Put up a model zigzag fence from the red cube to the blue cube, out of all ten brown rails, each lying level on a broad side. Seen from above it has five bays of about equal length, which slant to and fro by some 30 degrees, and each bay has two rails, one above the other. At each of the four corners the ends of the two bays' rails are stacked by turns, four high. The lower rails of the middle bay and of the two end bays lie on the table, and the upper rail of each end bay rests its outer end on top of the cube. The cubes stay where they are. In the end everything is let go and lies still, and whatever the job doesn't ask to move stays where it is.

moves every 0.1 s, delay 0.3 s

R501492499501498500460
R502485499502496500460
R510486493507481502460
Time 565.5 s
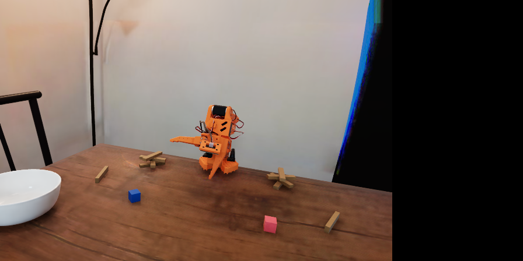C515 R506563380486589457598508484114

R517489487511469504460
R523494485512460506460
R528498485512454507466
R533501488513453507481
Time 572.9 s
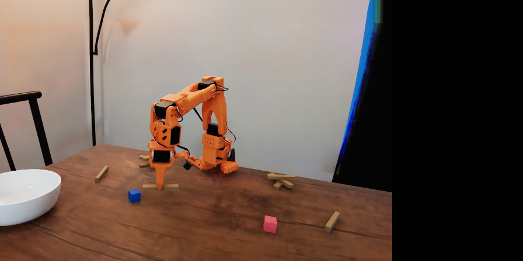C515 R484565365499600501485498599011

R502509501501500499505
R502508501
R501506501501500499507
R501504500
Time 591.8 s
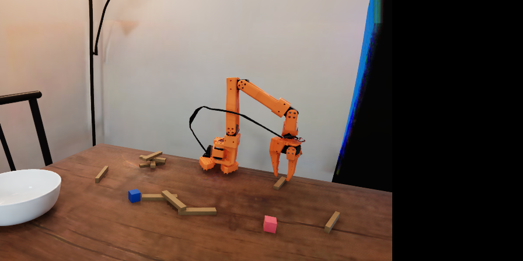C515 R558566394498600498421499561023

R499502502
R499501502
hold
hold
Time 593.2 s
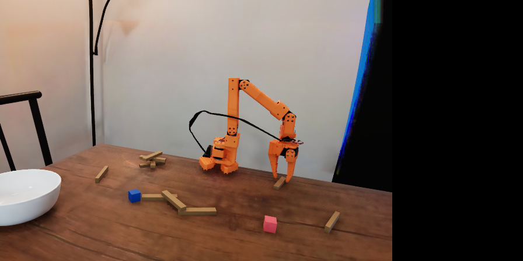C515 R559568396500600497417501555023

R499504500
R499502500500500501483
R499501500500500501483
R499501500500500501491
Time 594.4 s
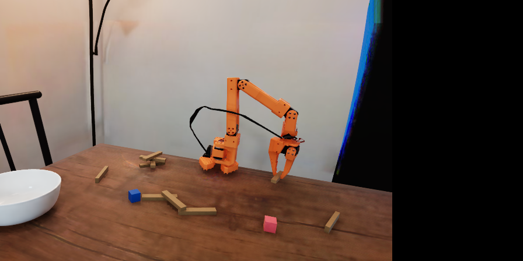C515 R557564392496600499418498557011

R464498448500516500490
R455499455501516500490
R450499459500516500490
R445499469500515499490
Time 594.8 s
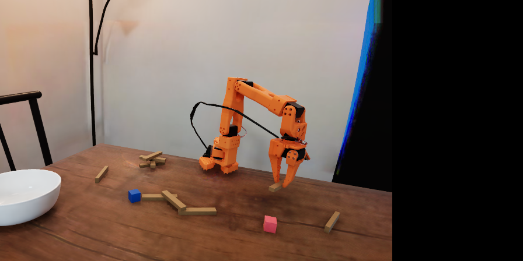C515 R548561368498600499432500573011

R441499477500515499490
R438499487500515499490
R436499496500514499490
R438499507500514499490
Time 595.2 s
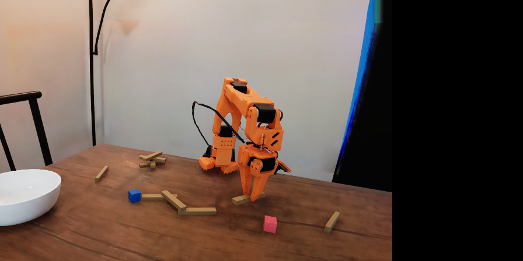C515 R526561353498600500449499586011

R439499516500515499490
R446499523500514500490
R453500526500512500490
R466502522500509500490
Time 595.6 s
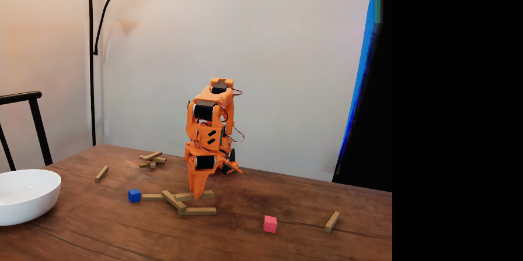C515 R500561353498600501467499594011

R476503518500507500490
R488505511500504500490
R495507505
R498504502
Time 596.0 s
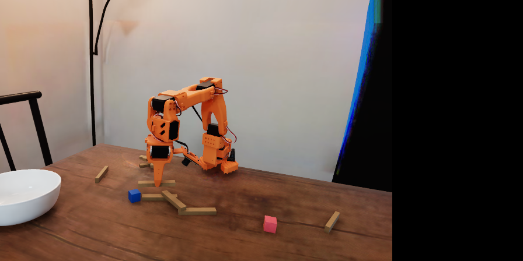C515 R482561362499600501481498598011

R498502502
R498501502
R498500502
R498500502
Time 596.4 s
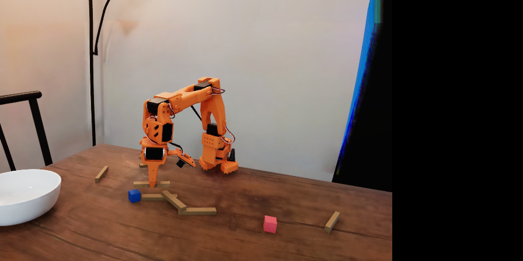C515 R480563363499600501483499599011

R498500502
hold
hold
hold
hold
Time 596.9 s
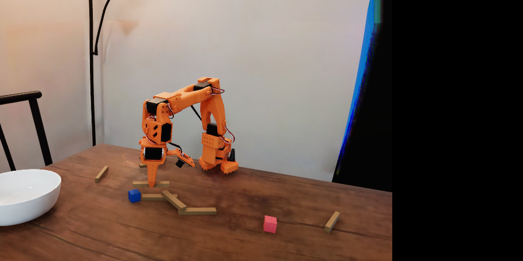C515 R480563364499600501484499599011

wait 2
R500503501
R501506501
R500506501500500500505
R500506500
R500505500500500500507
R501503501
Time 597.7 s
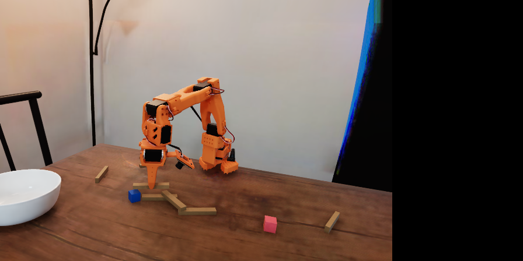C515 R480564364499600501484498599011

R500502500500501500514
hold
R499498500499501501507
R498495500
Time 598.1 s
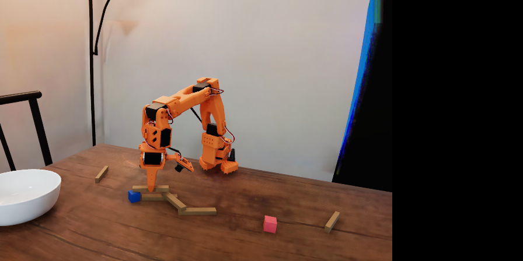C515 R480566364499600501484498599014

R498488500498500501500
R498482500498500502500
R493480507498511502500
R487478512497521502500
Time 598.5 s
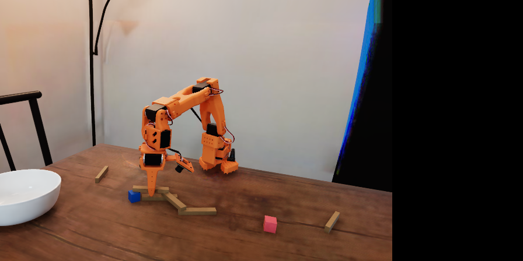C515 R480566365500600502485498599023

R483485520498532502500
R481491526498539502500
R484495530499541502500
R488498531499541501500
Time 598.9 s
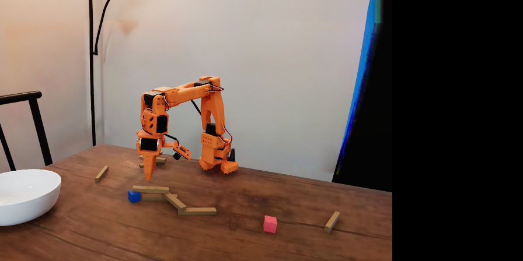C515 R477559370499600501506499600023

R490499531499541501500
R491499532499541501500
R494498532499541501500
R496498531500541502500
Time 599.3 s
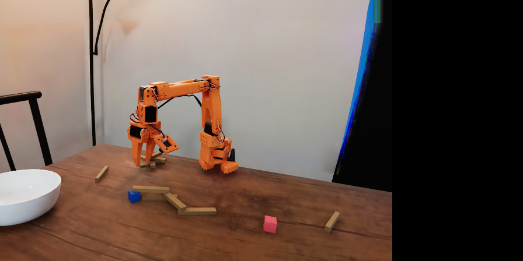C515 R470558383500600501563499577023

R499499531500541502500
R501499531500541502500
R503499530500540501500
R504500529500539502500
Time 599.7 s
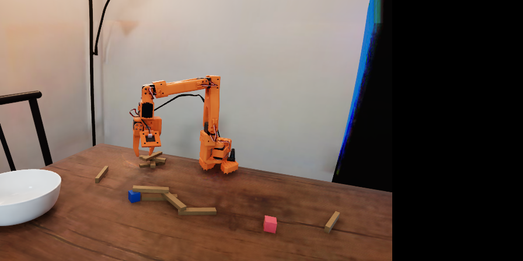C515 R468558397501600501597499525023

R505502522500530502500
R504502515500522502500
R502504507500512501500
R500505502500504501500
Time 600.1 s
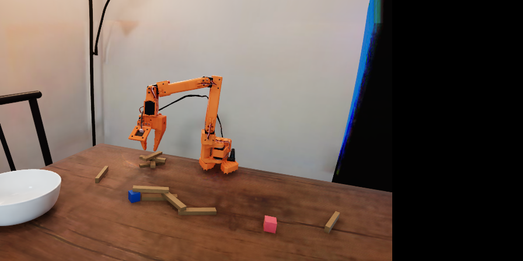C515 R470559409501600501595499467023

R500503501
hold
hold
hold
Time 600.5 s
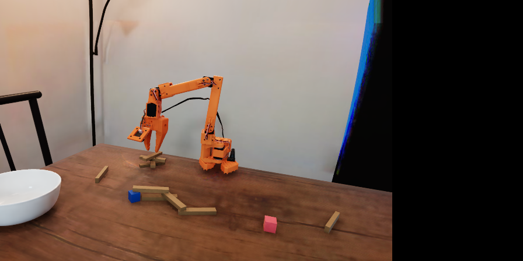C515 R471561412500600501589500454023

R500503500
R501506500500500500500
R501507499
R501507499500500499500
R502506499
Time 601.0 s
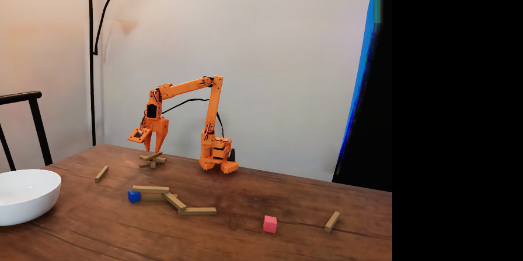C515 R471562413499600501588501453023

R501504499
R500502499500500499483
R500502499500499499483
R500501499500499500491
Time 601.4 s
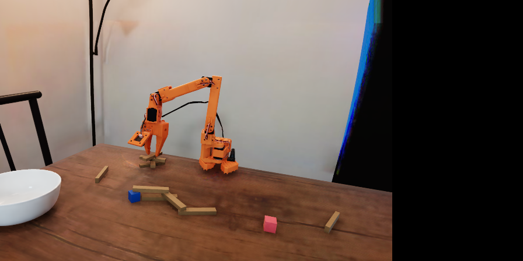C515 R471564413500600501588501453023

hold
R497494494500495500500
R495488488500490500500
R489490469500477501490
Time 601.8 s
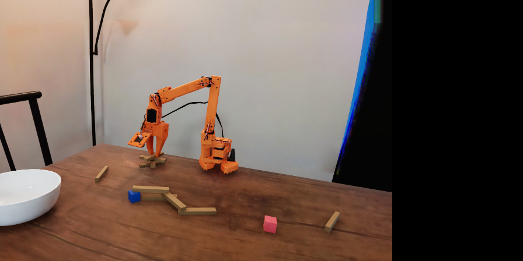C515 R471564413500600501588500453011

R485494454500467502490
R490498446500463500490
R496499442500462500490
R504499441500462500490
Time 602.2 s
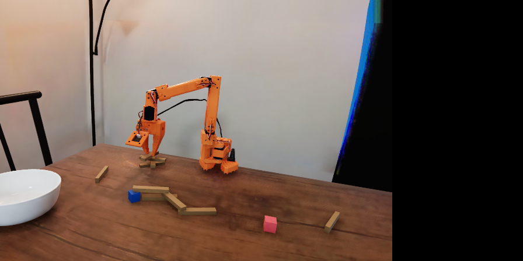C515 R468562404500600501596500473011

R510499441500464500490
R518499444500465500490
R524499446499465501490
R531500450499466500490
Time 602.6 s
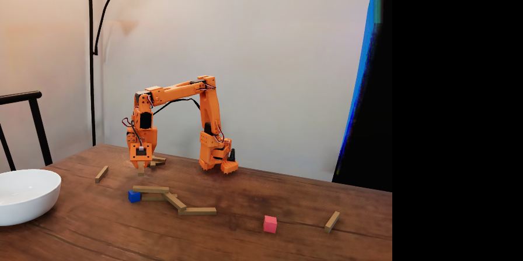C515 R468562379500600501596500528011

R537499453500466500490
R544499461500467500490
R548499466499467500490
R553500475500467500490
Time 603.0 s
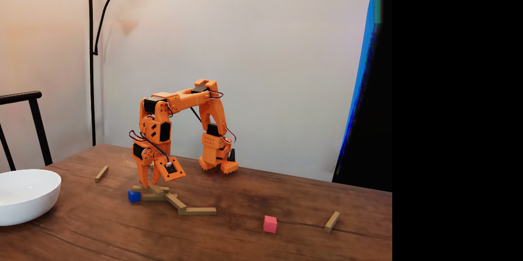C515 R480562358499600501570500571011

R556499481500467500490
R556500489500468500490
R555501494500470500490
R542502498499477500490
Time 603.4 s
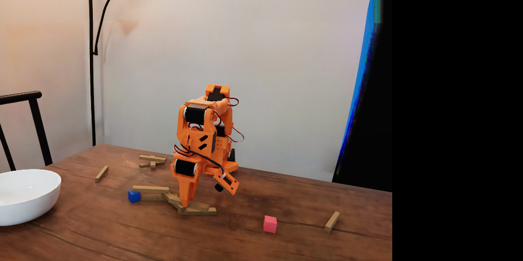C515 R501562345499600501529500596011

R530505502500483500490
R516506502500491500490
R507507501499496500490
R502504500
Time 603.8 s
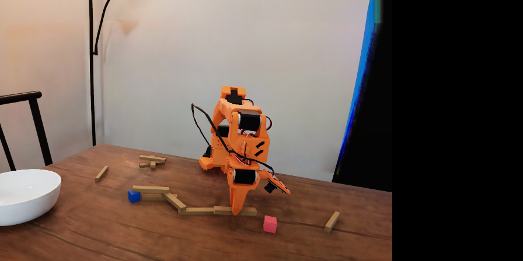C515 R521563343498600501492499600011

R503500500
R503499500
R502498499
R502499499
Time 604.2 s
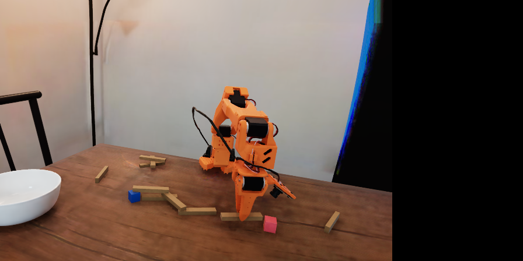C515 R523565344498600501487498599011

R503499499
R502499499
hold
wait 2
R500504501
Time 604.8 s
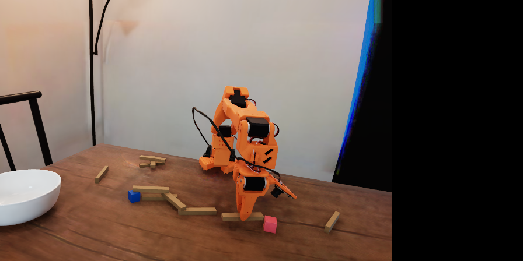C515 R524565344498600501486498599011

R500509501500498500490
R500511501
R500510502
R500509502501499500505
R500508502
R501506502501500500506
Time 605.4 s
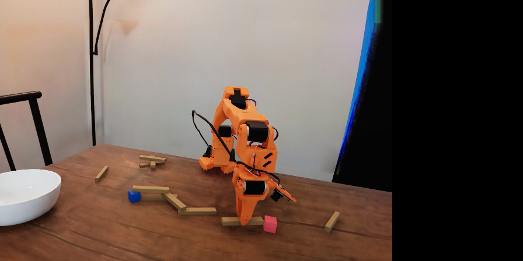C515 R524567343498600499484501599011

R500505502
R500504501501500500514
R500503502
R499500503501501500507
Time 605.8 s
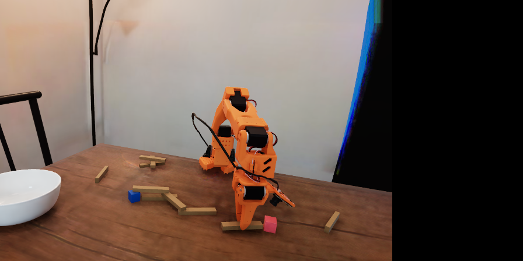C515 R524569343498600499483501599012

R499498504
R500492504
R500485503
R489480503
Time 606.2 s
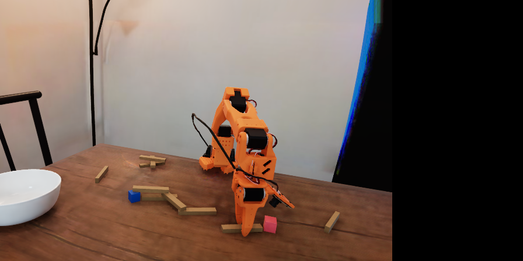C515 R524570344498600500483499599023

R478478503501502500500
R459483506500505499500
R447488509498506499500
R444495518500507499500
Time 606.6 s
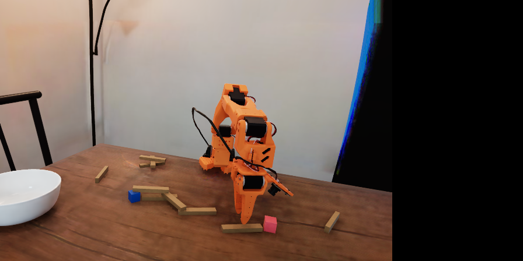C515 R522565346498600502482498598023

R447499524500506499500
R451499531500506500500
R454499534499507500500
R458499539500507500500
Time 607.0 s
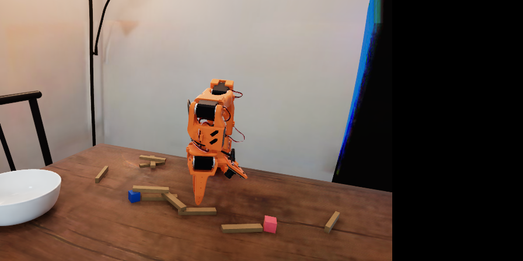C515 R501560351499600502488498599023

R462500544500507500500
R468500548499507500500
R473499551500507500500
R481499554500507500500
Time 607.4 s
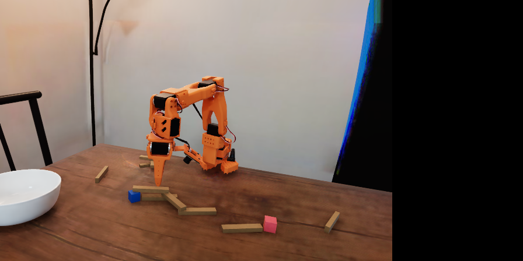C515 R482560366500600502495498600023

R487500556499507500500
R495501555500507500500
R500501552500507501500
R503503540500505501500
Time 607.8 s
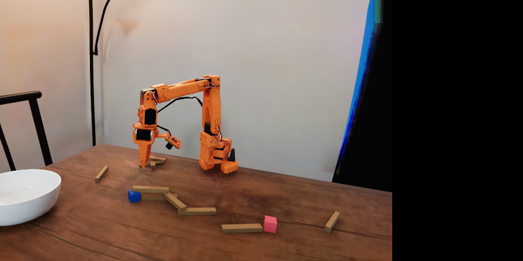C515 R471560388500600502502498600023

R505504529500505500500
R504505516500503500500
R502507506
R501504503
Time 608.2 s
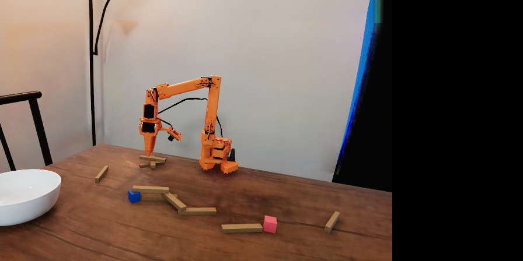C515 R471561407500600501509499600023

R501501502
R500501502
R500501502
hold
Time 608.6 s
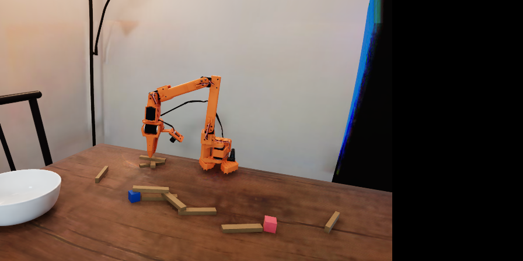C515 R472563410500600501510499600023

R500500502
hold
hold
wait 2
R501503501500501499500
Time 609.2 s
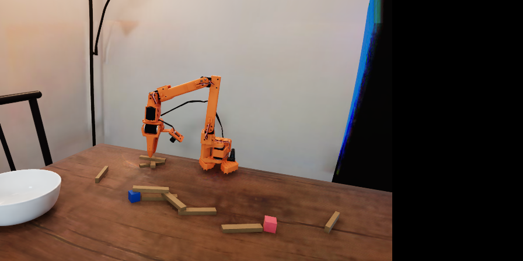C515 R472563410500600501510499599023

R502506502
R502507501
R503508501500501498500
R503506500
R502505500
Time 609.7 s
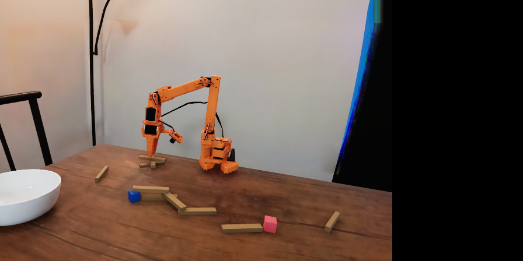C515 R471564411499600502512499599023

R501503500500501499484
R501502500500501499484
R501501500500500499491
R501501500500500499495
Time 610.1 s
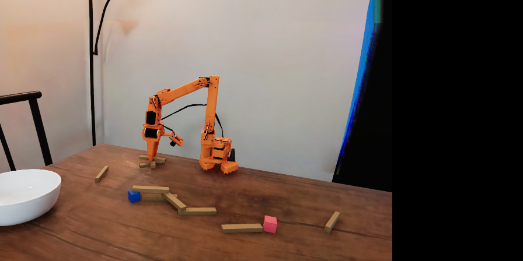C515 R472566411499600501512499599020

R499493496
R497485492500502499500
R491485473500507501490
R487489457501511502490
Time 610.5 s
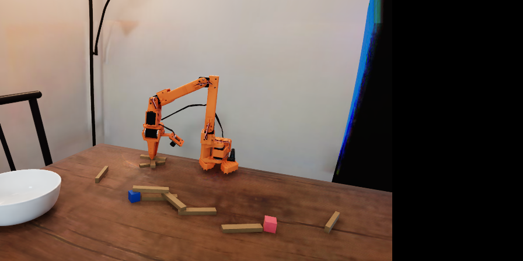C515 R472566411500600501512499599012

R493493448501511502490
R500498444501512501490
R507499444500512501490
R512499445500511501490
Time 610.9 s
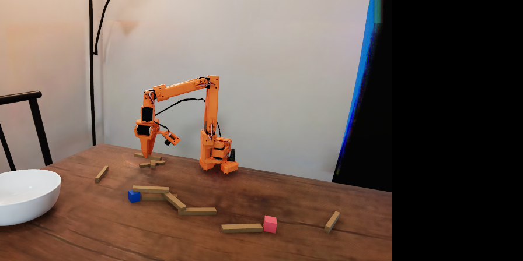C515 R469562398500600501527499596011

R521499448500511501490
R527499450500511501490
R534499456500510501490
R539499460500511501490
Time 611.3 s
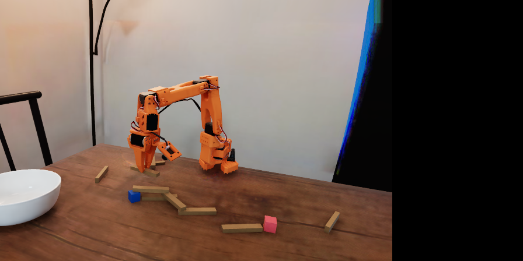C515 R473561375499600501547499588011

R546499468500511501490
R550499473499510501490
R551501482499510501490
R550502488499509501490
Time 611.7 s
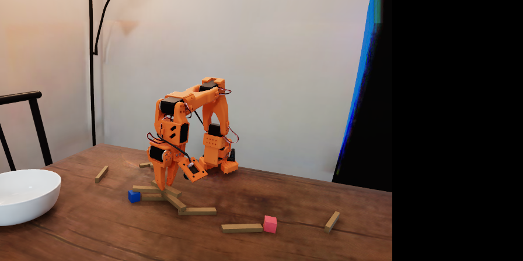C515 R489561357499600501564500577011

R539505494500507501490
R528508498500504500490
R514510501
R506509501
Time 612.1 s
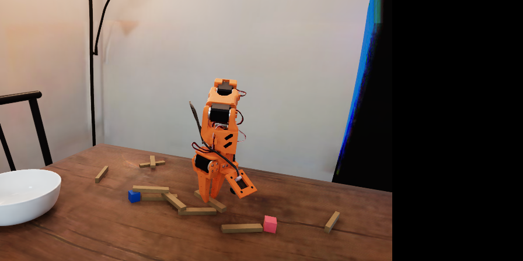C515 R509562350498600500576501566011

R503505501
R503502501
R503501500
R503501501
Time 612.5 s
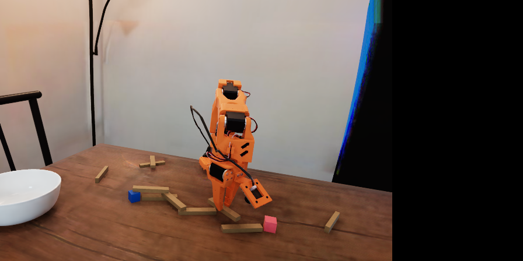C515 R514565350498600500577501563011

R503501500
R503500500
hold
hold
hold
